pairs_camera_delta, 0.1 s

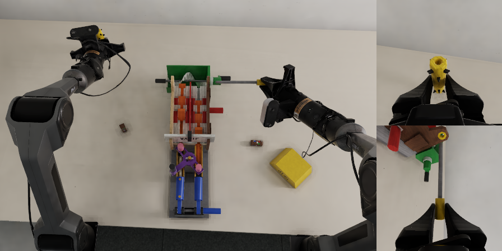R 211 -114 803, -49 -54 69, 0 -79 -62, 16. L -277 -266 938, -8 -58 81, 99 -14 -1, 22. Camera 840, -1 -38 -93

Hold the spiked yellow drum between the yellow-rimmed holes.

R: position x=+0 y=+0 z=+0 rotation rx=+0.0 ry=+0.0 rz=-0.1 grip=-16 | L: position x=+39 y=-9 z=-29 rotation rx=-1.0 ry=+10.8 rz=-4.8 grip=-14
